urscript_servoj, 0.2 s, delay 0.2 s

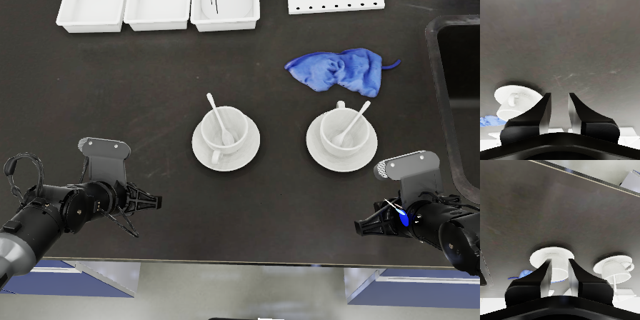R joints 23 72 -35 6 25 0, 266 -187 151, 47 23 -86, -32 95 8, 21. L joints -7 74 -36 -1 29 0, 281 263 135, 45 -8 -89, 13 99 -3, 21. Camera 13 -7 853, 43 9 -90, 6 -100 -7
servoj([0.4011, 1.2576, -0.6026, 0.1092, 0.4421, -0.0058]) # right
rq_move(192) # right
servoj([-0.1284, 1.2928, -0.6292, -0.0099, 0.5114, 0.0029]) # left
rq_move(193) # left

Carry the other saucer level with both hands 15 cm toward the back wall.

servoj([0.3971, 1.2381, -0.5417, 0.0274, 0.3482, -0.0268]) # right
rq_move(190) # right
servoj([-0.1414, 1.2208, -0.5622, 0.0946, 0.3918, -0.0871]) # left
rq_move(190) # left
